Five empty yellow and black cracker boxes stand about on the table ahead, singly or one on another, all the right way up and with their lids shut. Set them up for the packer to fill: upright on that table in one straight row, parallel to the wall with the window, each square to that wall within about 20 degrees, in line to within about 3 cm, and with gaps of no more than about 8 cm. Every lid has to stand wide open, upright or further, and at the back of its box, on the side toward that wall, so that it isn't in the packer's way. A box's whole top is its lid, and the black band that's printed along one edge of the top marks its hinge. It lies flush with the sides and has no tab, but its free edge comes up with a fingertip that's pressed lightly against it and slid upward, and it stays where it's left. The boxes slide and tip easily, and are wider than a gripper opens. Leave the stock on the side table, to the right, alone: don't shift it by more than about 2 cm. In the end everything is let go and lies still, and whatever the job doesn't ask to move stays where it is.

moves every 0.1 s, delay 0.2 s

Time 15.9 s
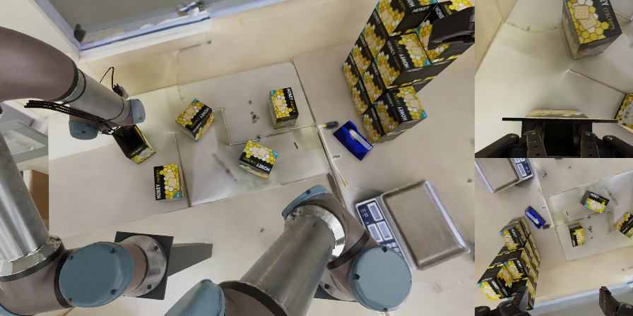C572 R584591327501589546400498508088 L379747367511599506560498420040

L492538452497500503500
L487559419496500505500
L486564408495500506500
L489550425496500505500
L493532449497500503500
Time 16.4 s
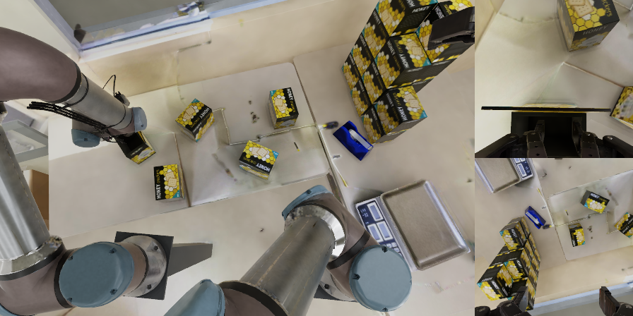C572 R584591327501589546400498508088 L378751362509599505560499420040

L496517471
L498509485
L498505492
L499503496
L499502497
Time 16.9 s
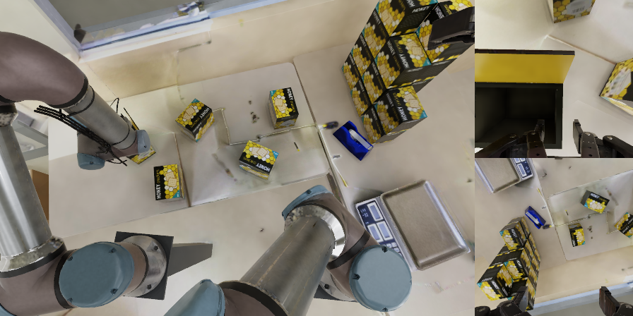C572 R584591327501589546400498508088 L375763344505600502560498420040

hold
hold
hold
hold
hold
